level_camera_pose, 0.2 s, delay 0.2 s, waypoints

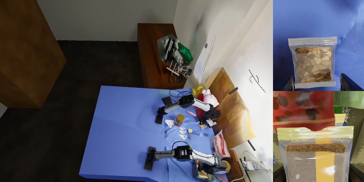R 560 1322 184, -7 98 -17, 97 3 -22, 63. L 707 1329 627, 6 99 -15, -89 -2 -46, 57. Camera 1382, 0 78 62, 100 0 0
R640831296493598483597503478063 L677832407506599485411498454057

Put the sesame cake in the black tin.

R640829295495599484598502479062 L677832407506599485412499453058
